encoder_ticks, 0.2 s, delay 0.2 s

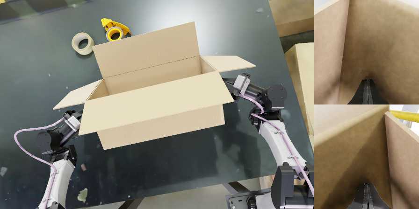R joints -9 109 64 48 -64 -10, 489 -239 267, 59 81 2, 79 -58 23, 0. L joints 10 109 64 48 66 11, 483 232 264, 54 -84 2, -81 -53 -23, 0. Camera 295 -74 1042, 19 8 -98, -18 -98 -12
1942,3285,2779,2589,1325,1929,0,2156,3289,2776,2593,2802,2169,0

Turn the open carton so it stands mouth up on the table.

1952,3190,2613,2671,1265,1859,0,2148,3187,2614,2674,2838,2239,0
